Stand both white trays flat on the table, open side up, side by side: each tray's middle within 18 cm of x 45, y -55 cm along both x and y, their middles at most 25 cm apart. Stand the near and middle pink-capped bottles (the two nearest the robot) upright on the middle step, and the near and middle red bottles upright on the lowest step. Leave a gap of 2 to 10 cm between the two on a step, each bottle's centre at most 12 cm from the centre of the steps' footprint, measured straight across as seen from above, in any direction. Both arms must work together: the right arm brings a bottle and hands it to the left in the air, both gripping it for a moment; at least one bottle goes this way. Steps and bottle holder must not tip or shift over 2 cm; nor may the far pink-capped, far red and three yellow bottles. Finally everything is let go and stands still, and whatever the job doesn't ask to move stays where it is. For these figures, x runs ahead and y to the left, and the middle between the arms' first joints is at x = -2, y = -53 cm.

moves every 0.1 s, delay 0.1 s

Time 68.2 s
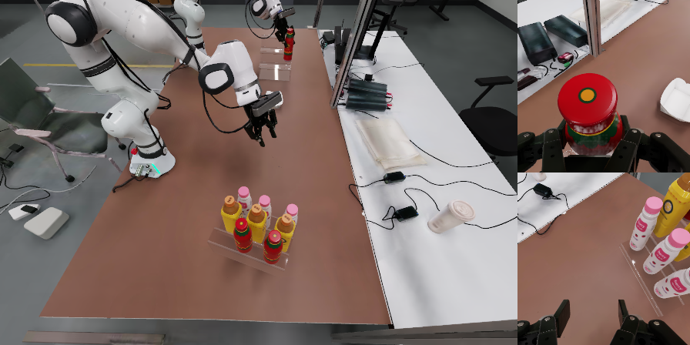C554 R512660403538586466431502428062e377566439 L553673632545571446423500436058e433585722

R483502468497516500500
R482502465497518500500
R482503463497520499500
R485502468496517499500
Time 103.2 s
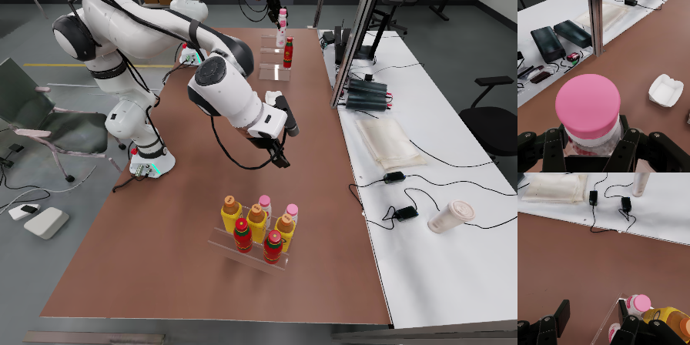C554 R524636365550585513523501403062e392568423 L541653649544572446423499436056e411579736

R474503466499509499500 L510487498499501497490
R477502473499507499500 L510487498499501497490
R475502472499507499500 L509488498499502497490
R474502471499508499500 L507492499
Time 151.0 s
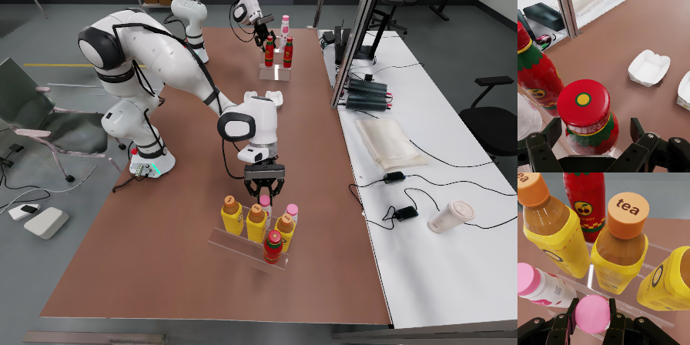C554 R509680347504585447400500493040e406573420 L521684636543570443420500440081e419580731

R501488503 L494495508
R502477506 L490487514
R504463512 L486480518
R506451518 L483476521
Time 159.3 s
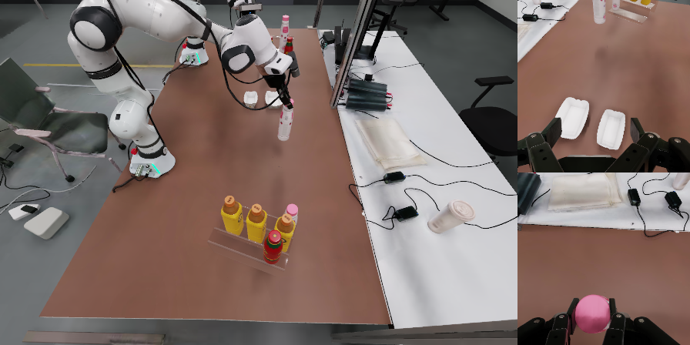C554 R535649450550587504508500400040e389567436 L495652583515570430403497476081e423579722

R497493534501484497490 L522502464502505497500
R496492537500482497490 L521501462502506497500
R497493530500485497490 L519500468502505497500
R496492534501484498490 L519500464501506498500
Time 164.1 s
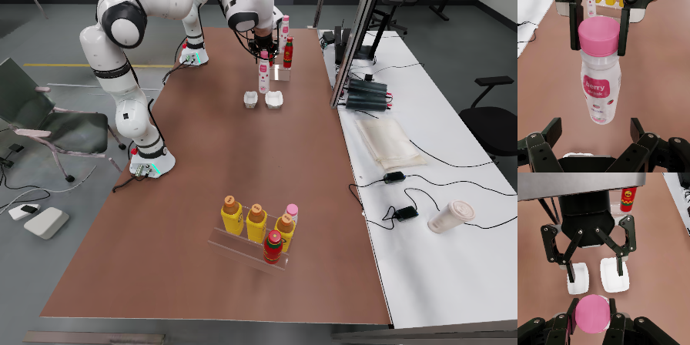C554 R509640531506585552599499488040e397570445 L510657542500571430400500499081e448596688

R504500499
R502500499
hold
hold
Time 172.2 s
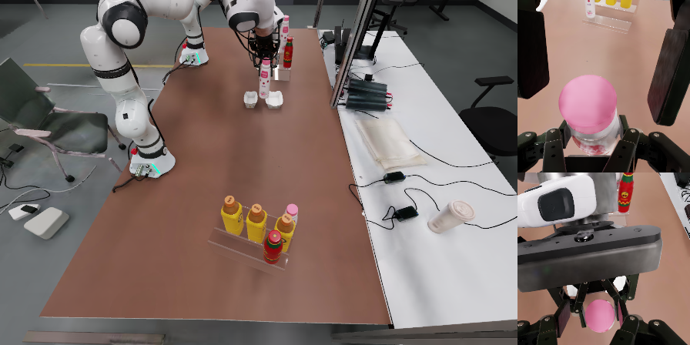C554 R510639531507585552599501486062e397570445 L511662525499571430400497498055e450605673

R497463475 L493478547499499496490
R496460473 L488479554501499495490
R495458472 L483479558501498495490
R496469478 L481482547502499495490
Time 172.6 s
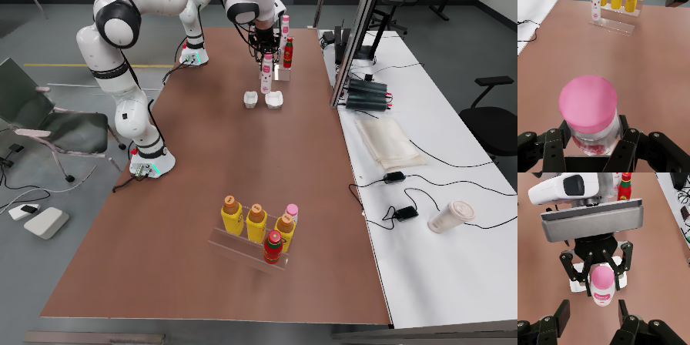C554 R509629525507585553599501486062e395569443 L513660535500570428400496495055e451602682

R497471479 L478484547502497496490
R497472480 L477485548502495497490
R498469478 L476484552502494497490
R499476481 L479487544503494497490
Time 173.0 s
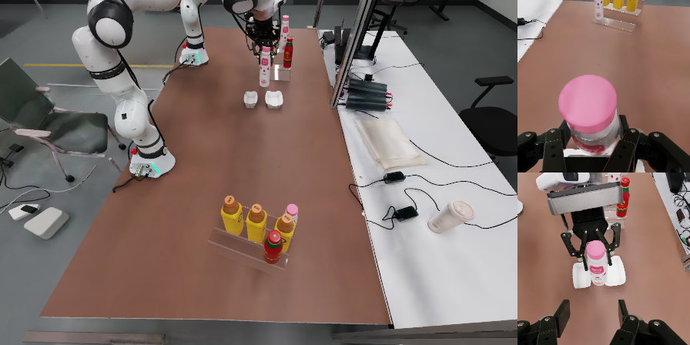C554 R508619519507585553599501486062e392568441 L510656547503569428400497493055e447595693

R500485486 L481490548503493497490
R500494492 L481492550503492497490
R500499495 L480492554503491498490
R500501496 L483496545504492498490
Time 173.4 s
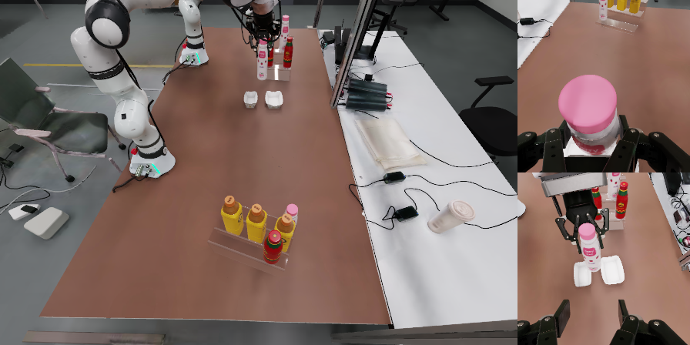C554 R508614516507584553599501486062e391568441 L507652558507568427401498488055e441588703

R500500496 L484499547505491498490
R500500496 L485500548505490498490
R500500496 L483499551504490498490
R500500496 L486503543505491498490
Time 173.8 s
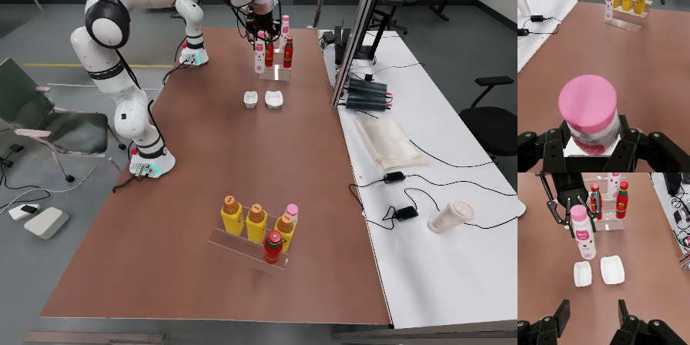C554 R508614516507584553599501486062e391568441 L503649569511568427402497483055e433583712

R500500496 L487506545505491498490
R500500496 L488508545505490498490
R501500496 L486507548505489498490
R501500496 L489510539505491498490
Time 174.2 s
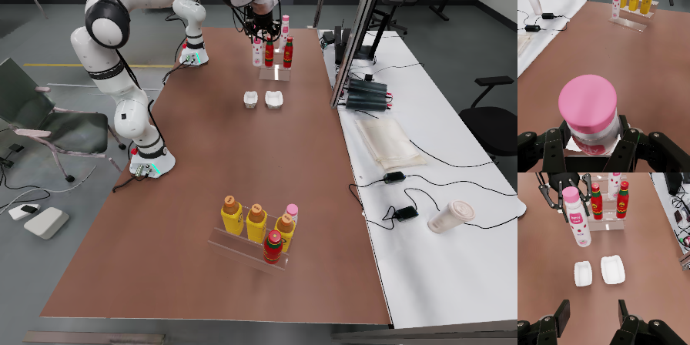C554 R508614516506585553599501486062e391568441 L500645582515568428403498477055e424579721

R501500497 L490512541505491499490
R501501497 L490513542505490499490
R501501497 L489511546504490499490
R501501497 L490511536504492498490
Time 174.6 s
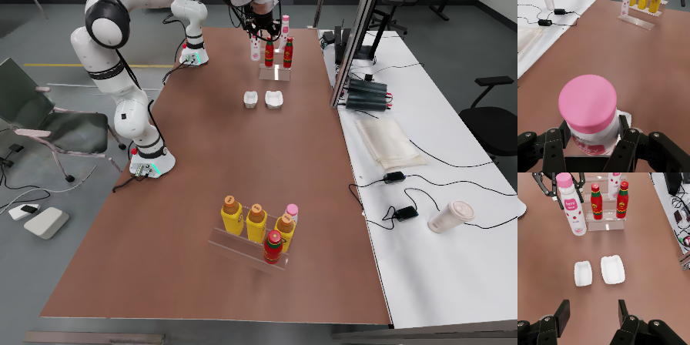C554 R508614516506585553599501486062e391568441 L497643593521569431405498469055e414577729

R501501497 L488510538503493499490
R501501497 L486508539502493500490
R501501497 L483505544501492500490
R500501498 L484505536501494500490
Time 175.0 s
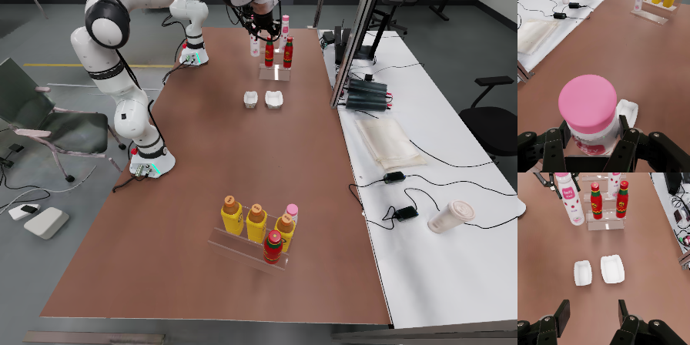C554 R508614516507585553599501486062e391568441 L496643604528570435408500461055e404575734

L482505539500495501490
L480505541501495502490
L478505545501494502490
L480506536501495502490
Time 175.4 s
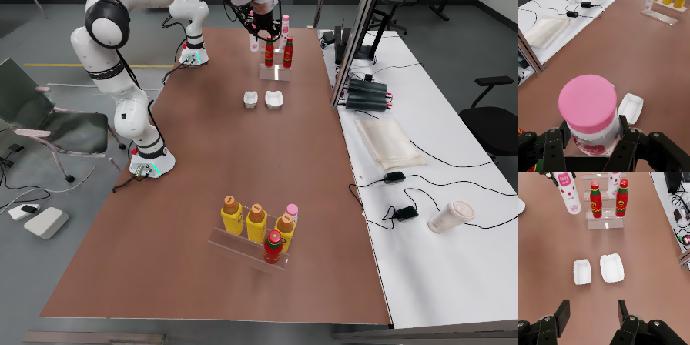C554 R508614515507585552599500486062e391568441 L495641616533570437411501455055e394577741

L481506538500495502490
L482508539501495502490
L483508543501494502490
L490510546501493502490
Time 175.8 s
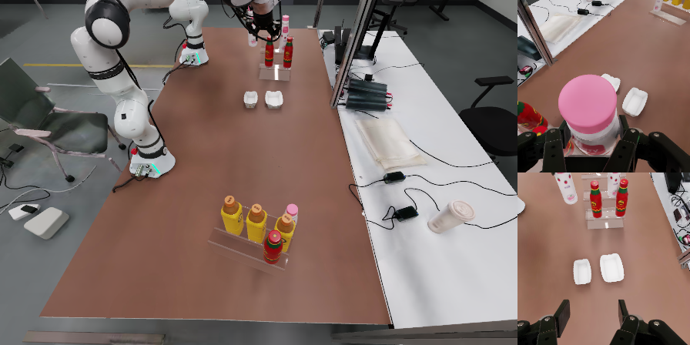C554 R508614515507585552599500486062e391568441 L492639628537570438414501450055e384582748

L496511547501493502490
L499513540501494502490
L508517533501495502490
L516521528501495502490
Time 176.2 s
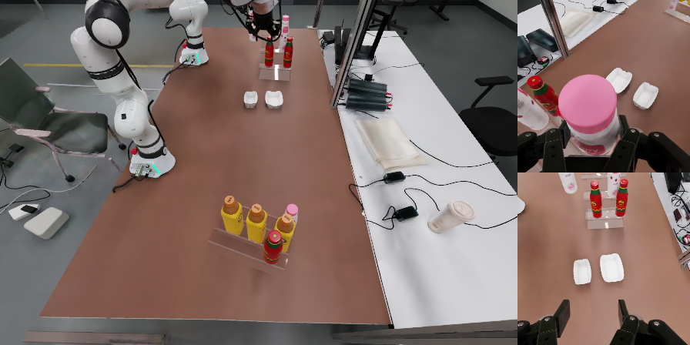C554 R508614515507585552599500486062e391568441 L494638641541570441418501443055e375586752

L515523519501497502490
L520523514
L524520509502499501490
L526519506
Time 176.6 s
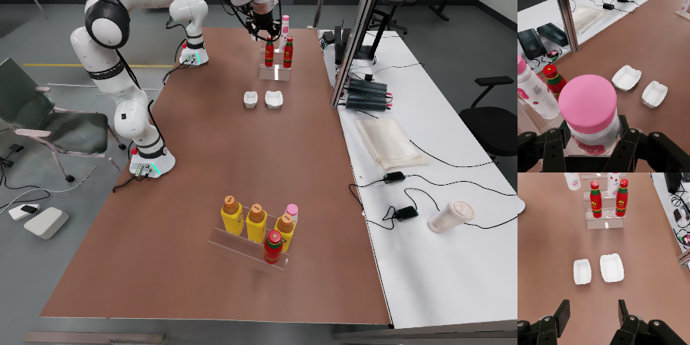C554 R508614515507585552599500486062e391568441 L498641650543570443421498438055e374588754

L523518502503500500490
L522519501504500499490
L521519500505500499490
L520520501505500499490
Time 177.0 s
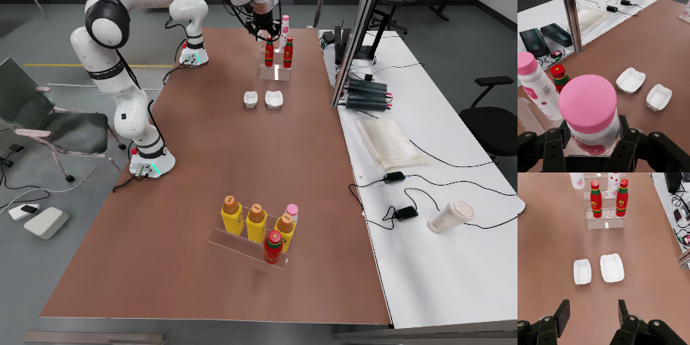C554 R508614515507585552599500487062e391568441 L503642652544569442422497437055e377588754

L518519501505500499490
L517519501505501499490
L516518501505501499490
L516518501505501499490
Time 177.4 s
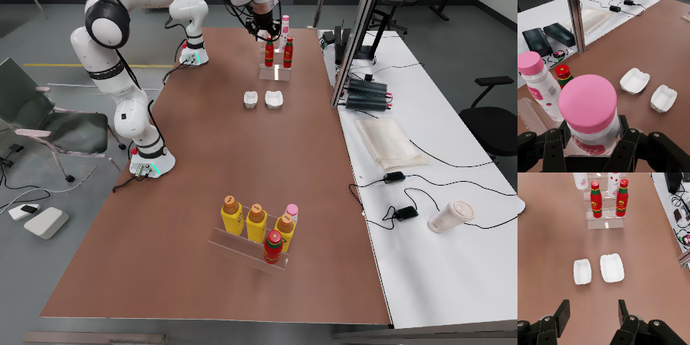C554 R508614515507585552599500487062e391568441 L507643653544569442423497437055e380587754

L515517501505501499490
L512516500505501499490
L510515499505501499490
L508515498505501499490
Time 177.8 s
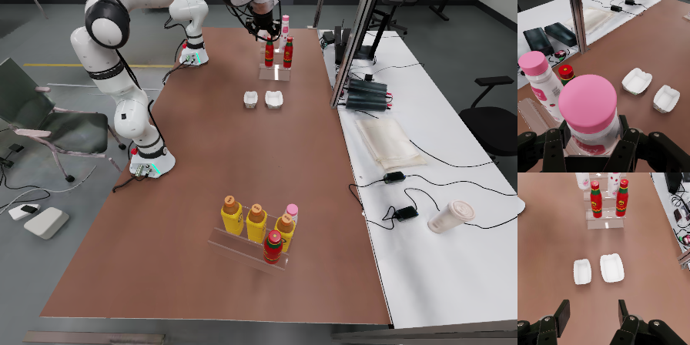C554 R508614515507585552599500487062e391568441 L509644653544569442423497437055e382586753

L507515498505501499490
L507515498505501499490
L507515499505501499490
L506515499505501499490
L506515499505501499490
L506515499505501499490
L506515499505501499490
L506515499505501499490
L506514498505500500490
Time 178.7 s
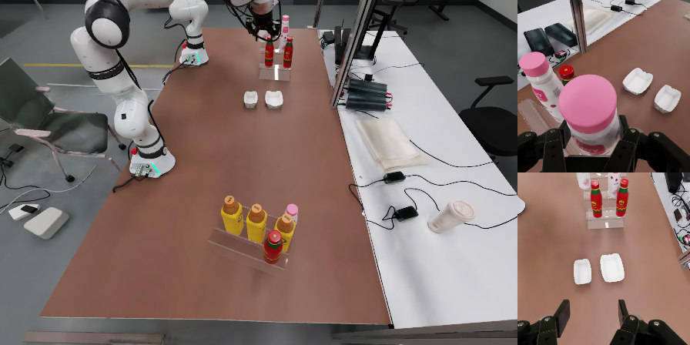C554 R508614515507585552599500487062e391568441 L510644653545569443422498437055e382586753

L504512498504500500490
L503508498
L501505499
L501502500
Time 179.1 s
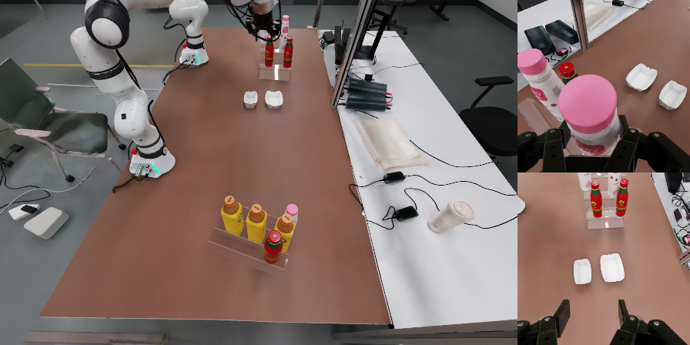C554 R508614515507585552599500486062e391567441 L511647653545570445422501437055e384583750

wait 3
L499502500
L499502500
L500509501
L501516502
L503522503
L502524503
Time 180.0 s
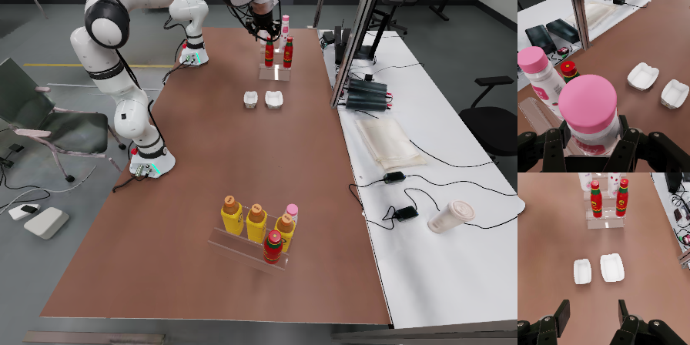C554 R508614515507585552599500486062e391567441 L512649654545571446422501437055e384583749

L500520501
L498518499
L497515498
L496515498
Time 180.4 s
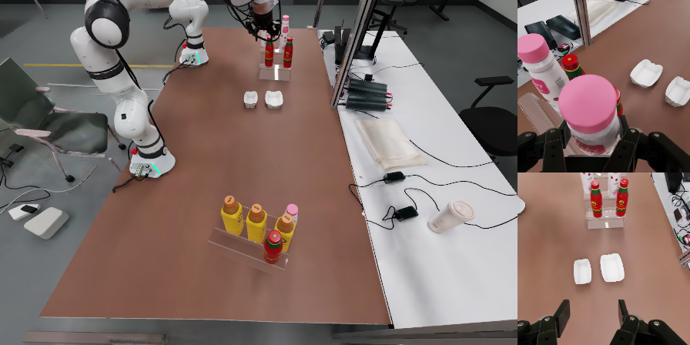C554 R508614515507585552599500486062e391567441 L513654655545571446422501437055e387582749

L495515498
L494515498
L494514498
L494514498
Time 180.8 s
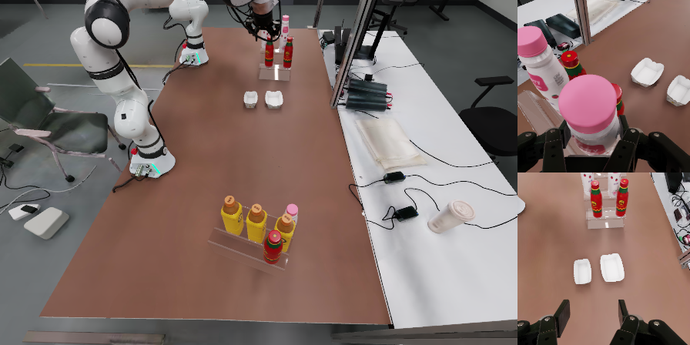C554 R508614515507585552599500486062e391567441 L514656655545571446423501437055e388582748

L494512498
L494509498
L494507498
L494506498
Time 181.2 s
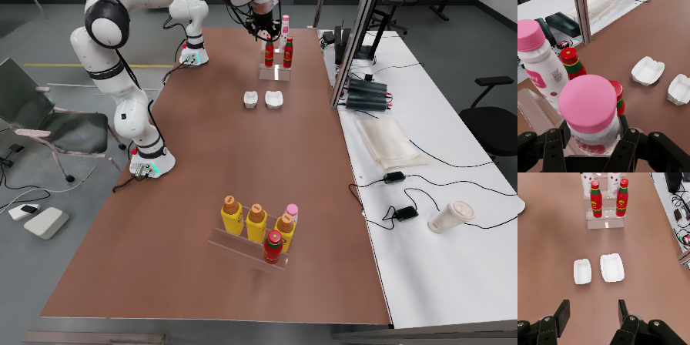C554 R508614515507585552599500487062e391567441 L514658655545571446423501437055e389582748

L494506498
L494506498
L494505498
L495504499
L497502500
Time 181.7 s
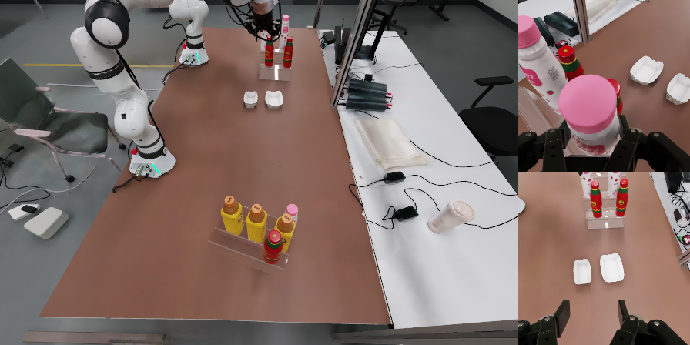C554 R508614515507585552599500486062e391567441 L513659654545571445422500437055e389582748

hold
hold
hold
hold
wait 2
